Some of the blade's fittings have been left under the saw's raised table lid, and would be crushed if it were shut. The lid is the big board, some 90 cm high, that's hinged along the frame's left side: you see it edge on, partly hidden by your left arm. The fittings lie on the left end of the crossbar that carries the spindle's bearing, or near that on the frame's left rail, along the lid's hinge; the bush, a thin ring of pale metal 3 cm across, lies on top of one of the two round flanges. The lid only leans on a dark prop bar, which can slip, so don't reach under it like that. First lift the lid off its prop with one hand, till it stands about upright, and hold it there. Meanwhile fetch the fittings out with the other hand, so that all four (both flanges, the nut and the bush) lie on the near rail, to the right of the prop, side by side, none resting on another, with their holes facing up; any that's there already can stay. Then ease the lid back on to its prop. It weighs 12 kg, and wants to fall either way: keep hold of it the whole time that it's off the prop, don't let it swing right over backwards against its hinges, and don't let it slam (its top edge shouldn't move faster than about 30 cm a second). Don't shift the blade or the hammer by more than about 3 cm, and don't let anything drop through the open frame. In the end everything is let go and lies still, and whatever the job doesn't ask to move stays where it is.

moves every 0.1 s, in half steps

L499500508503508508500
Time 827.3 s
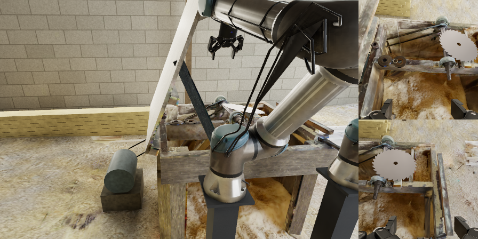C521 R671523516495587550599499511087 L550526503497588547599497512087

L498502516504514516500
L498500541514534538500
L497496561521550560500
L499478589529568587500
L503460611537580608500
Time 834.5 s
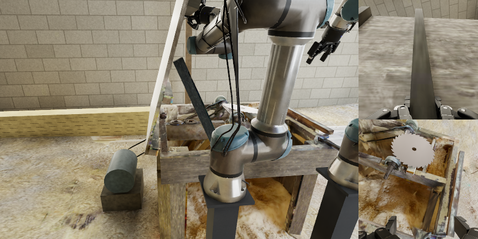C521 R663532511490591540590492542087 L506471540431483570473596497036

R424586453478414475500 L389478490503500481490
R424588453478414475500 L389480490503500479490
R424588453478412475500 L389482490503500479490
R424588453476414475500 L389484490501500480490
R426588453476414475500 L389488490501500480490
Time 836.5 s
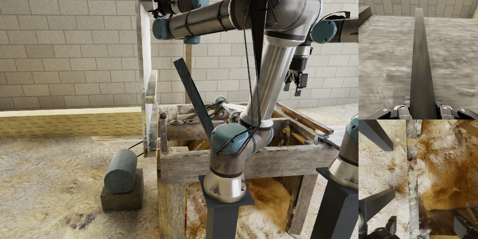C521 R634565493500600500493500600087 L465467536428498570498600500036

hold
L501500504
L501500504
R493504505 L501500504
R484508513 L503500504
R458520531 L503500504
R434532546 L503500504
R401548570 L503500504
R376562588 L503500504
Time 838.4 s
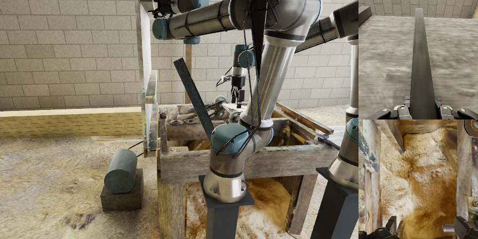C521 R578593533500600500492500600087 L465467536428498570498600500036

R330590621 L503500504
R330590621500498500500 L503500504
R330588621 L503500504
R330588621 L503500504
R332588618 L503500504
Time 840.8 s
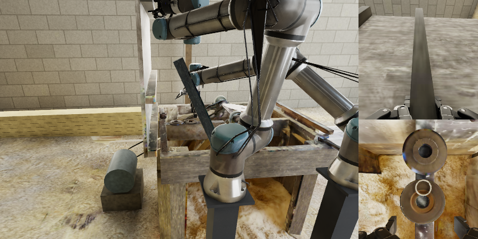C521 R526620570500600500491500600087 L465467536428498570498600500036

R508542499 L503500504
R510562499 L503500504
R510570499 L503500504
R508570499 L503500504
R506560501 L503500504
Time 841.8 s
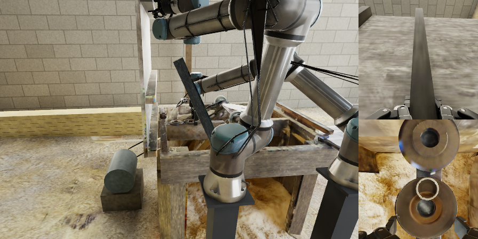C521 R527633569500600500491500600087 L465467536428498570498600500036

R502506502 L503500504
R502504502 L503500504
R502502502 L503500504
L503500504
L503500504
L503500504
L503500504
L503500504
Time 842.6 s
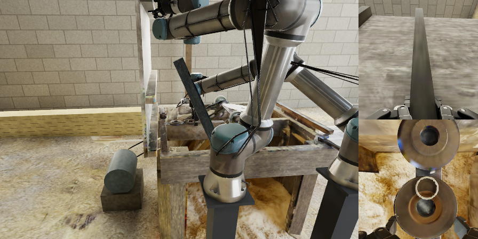C521 R527634570500600500491500600087 L465467536428498570498600500036

R500500500500498500460 L503500504
R500498500500498500460 L503500504
R500498500500498500460 L503500504
L503500504
R500498500500500500460 L503500504
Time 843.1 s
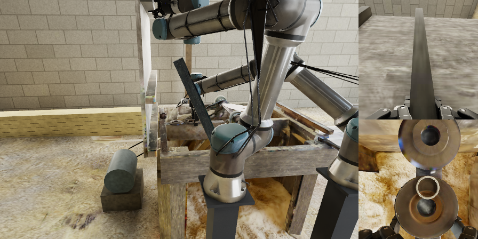C521 R527634570500600500490500599079 L465467536428498570498600500036

R500498500500500500460 L503500504
R500498500500500500460 L503500504
R500498500500500500460 L503500504
L503500504
L503500504
R500488500 L503500504
R500476500 L503500504
R502442498 L503500504
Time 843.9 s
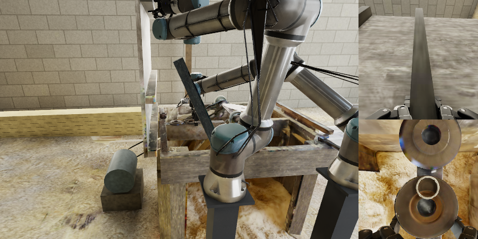C521 R528633569501600499490501599079 L465467536428498570498600500036

R502410498 L503500504
R524398482 L503500504
R544392467 L503500504
R584416439 L503500504
R617444416500502500490 L503500504
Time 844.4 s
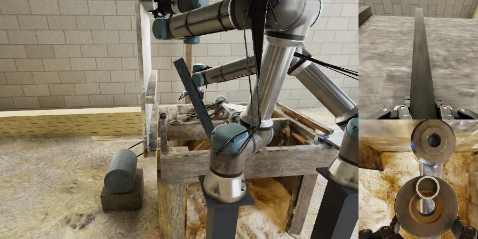C521 R533619566501600500490500599079 L465467536428498570498600500036

R644468395 L503500504
R662484382 L503500504
R673492373 L503500504
R680496368 L503500504
R682500367502502502490 L503500504
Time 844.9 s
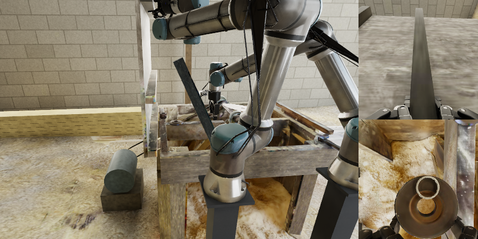C521 R556616548501600500490501600079 L465467536428498570498600500036

R684500365 L503500504
R684502365 L503500504
R684502365500502500490 L503500504
R684502367 L503500504
R684502367 L503500504
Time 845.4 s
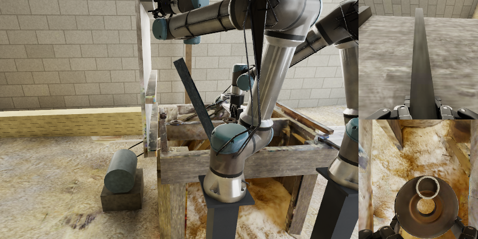C521 R584616528500600500491500600079 L465467536428498570498600500036

R684502367500502500490 L503500504
R682502365 L503500504
R682502365 L503500504
R682504365500502502490 L503500504
R682504365 L503500504
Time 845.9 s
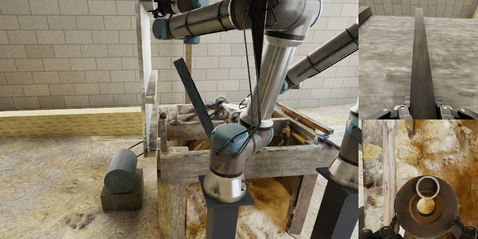C521 R612616508501600500492500600079 L465467536428498570498600500036

R682504367 L503500504
R669516375500502500490 L503500504
R657528385 L503500504
R622562409 L503500504
R591590432 L503500504
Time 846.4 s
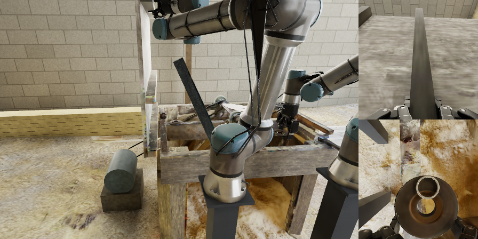C521 R636619490500600500493500600079 L465467536428498570498600500036

R558596457 L503500504
R533594475 L503500504
R518574487 L503500504
R509556495 L503500504
R506538497 L503500504
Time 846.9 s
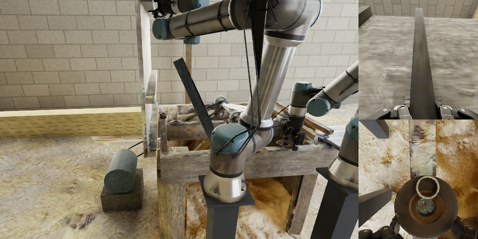C521 R642631486500600500493500600079 L465467536428498570498600500036

R502524500 L503500504
R502514500 L503500504
R500508500 L503500504
R500504500 L503500504
L503500504
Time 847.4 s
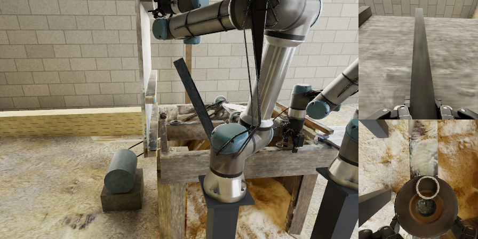C521 R642634486500600500493500600079 L465467536428498570498600500036

L503500504
L503500504
L503500504
L503500504
R500500500500502500514 L503500504
R500498500500502500509 L503500504
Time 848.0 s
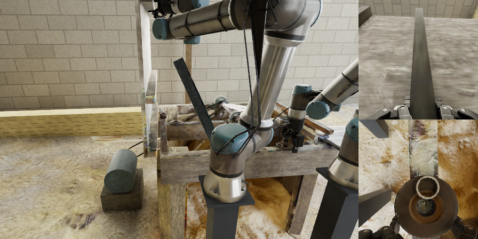C521 R642634486500600500493500600079 L465467536428498570498600500036

R500486500500502500508 L503500504
R500472500500500500508 L503500504
R494442499500500500509 L503500504
R488414500 L503500504
R459416498500504502500 L503500504
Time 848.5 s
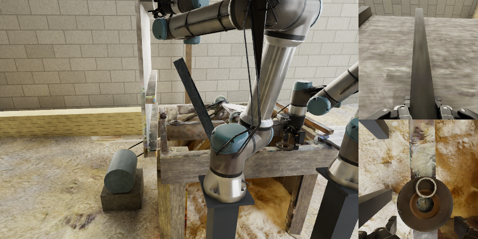C521 R641628486500600500494500600087 L465467536428498570498600500036

R433426496500508502500 L503500504
R429450497500508502500 L503500504
R431468496500508500500 L503500504
R447482496 L503500504
R463490497 L503500504
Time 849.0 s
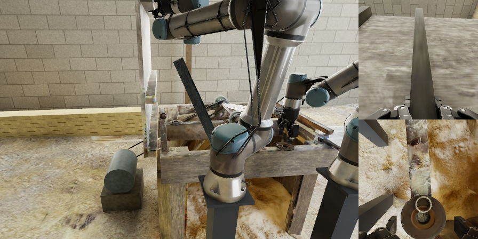C521 R632621486500600500498500600087 L465467536428498570498600500036

R477496497 L503500504
R488498500 L503500504
R494500499 L503500504
L503500504
L503500504
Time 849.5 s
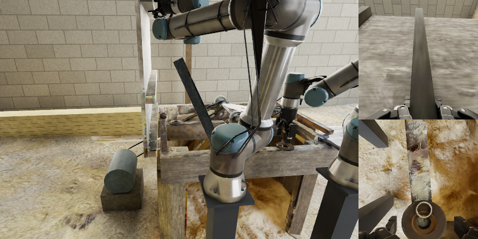C521 R630620485500600500498500600087 L465467536428498570498600500036

L503500504
L503500504
L503500504
R494506501500500500460 L503500504
R490514501500500500460 L503500504
R488528502500500502460 L503500504
R488540502 L503500504
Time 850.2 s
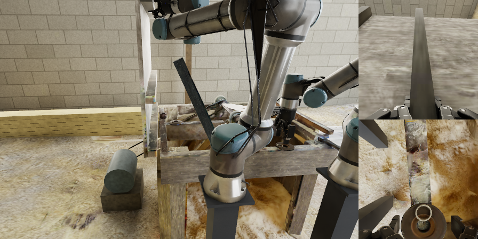C521 R629622486500600500498500600072 L465467536428498570498600500036

R494540499500500500460 L503500504
R496534499500500500473 L503500504
R498524498500500500488 L503500504
R500516498500500500490 L503500504
R502510500500500500494 L503500504
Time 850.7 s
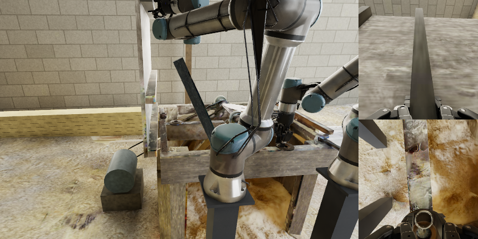C521 R628626486500600500498500600038 L465467536428498570498600500036

R502506500 L503500504
L503500504
L503500504
L503500504
L503500504
L503500504
L503500504
L503500504
L503500504
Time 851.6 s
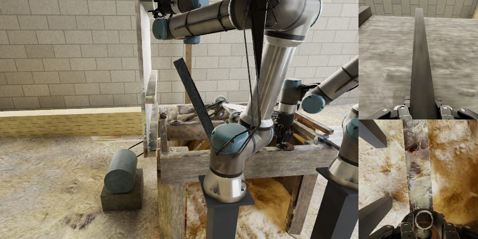C521 R628627486500600500498500600038 L465467536428498570498600500036

R500498500500500500462 L503500504
R500498500500500500462 L503500504
R500498500500500500462 L503500504
L503500504
R498498500500500500470 L503500504
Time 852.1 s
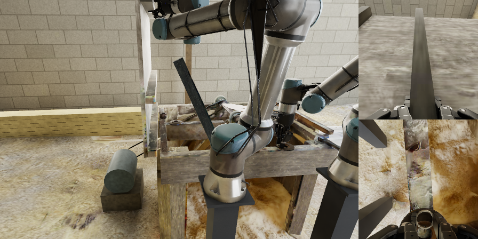C521 R628627486500600500498500600029 L465467536428498570498600500036

R498498500500500500471 L503500504
R498498500500500500471 L503500504
L503500504
L503500504
L503500504
R502490500 L503500504
R504478499 L503500504
R529474502 L503500504
R553474504 L503500504
R596482508 L503500504
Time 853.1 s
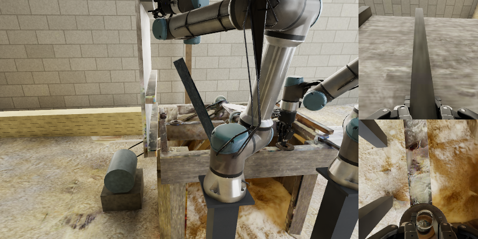C521 R631624486500600500498500600029 L465467536428498570498600500036

R633488510 L503500504
R645498508 L503500504
R647504508 L503500504
R614522505 L503500504
R583540502 L503500504
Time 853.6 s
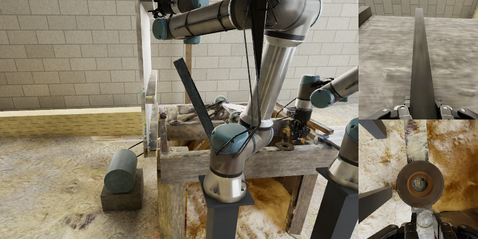C521 R650623488500600500498500600029 L465467536428498570498600500036

R551542500 L503500504
R528540500 L503500504
R516530498 L503500504
R508522499 L503500504
R506514497 L503500504
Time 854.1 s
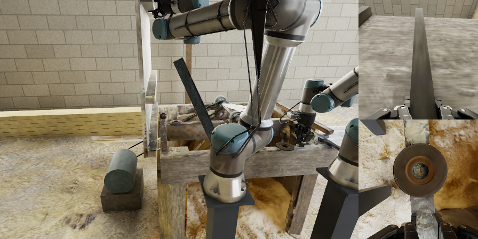C521 R655628488500600500498500600029 L465467536428498570498600500036

R504508497 L503500504
R504506497 L503500504
R502504498 L503500504
R502502498 L503500504
L503500504
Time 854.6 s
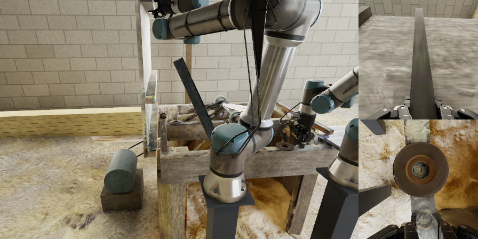C521 R655629488500600500498500600029 L465467536428498570498600500036

L503500504
L503500504
L503500504
R500500500500500500540 L503500504
R500498500500500500540 L503500504
R500486500500500500540 L503500504
R500474500500500500540 L503500504
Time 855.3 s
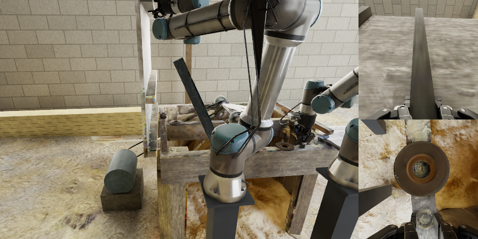C521 R655629487500600500498500600037 L465467536428498570498600500036

R497450505500500500540 L503500504
R491430507500500500540 L503500504
R466436519500500500528 L503500504
R442448531500500500519 L503500504
R399466554500498500519 L503500504
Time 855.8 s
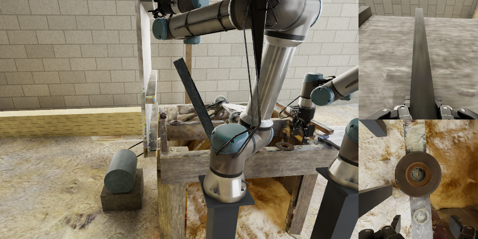C521 R652621489500600500498500600082 L465467536428498570498600500036

R365482571500498500511 L503500504
R335490588 L503500504
R315496599500498502500 L503500504
R303498605500496502500 L503500504
R296500606 L503500504
